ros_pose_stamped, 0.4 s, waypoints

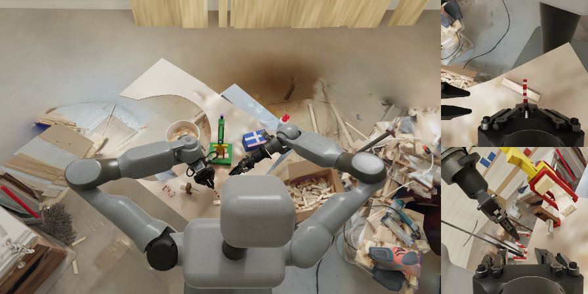R 339 -7 178, -46 80 -38, 65 1 -76, 46. L 293 76 149, -20 -31 -93, -50 85 -18, 6. Camera -119 35 1295, 47 0 -88, 0 -100 -1
right_pose: {position: {x: 0.3386, y: -0.0072, z: 0.1784}, orientation: {x: -0.704, y: -0.440, z: -0.023, w: 0.557}}
right_gripper: {position: 0.0461}
left_pose: {position: {x: 0.2926, y: 0.0756, z: 0.1490}, orientation: {x: 0.244, y: -0.951, z: 0.129, w: 0.137}}
left_gripper: {position: 0.0062}

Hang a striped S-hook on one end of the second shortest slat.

right_pose: {position: {x: 0.3387, y: -0.0061, z: 0.1795}, orientation: {x: -0.704, y: -0.442, z: -0.022, w: 0.555}}
right_gripper: {position: 0.0464}
left_pose: {position: {x: 0.3384, y: 0.0558, z: 0.1994}, orientation: {x: 0.104, y: -0.989, z: 0.094, w: 0.037}}
left_gripper: {position: 0.0000}
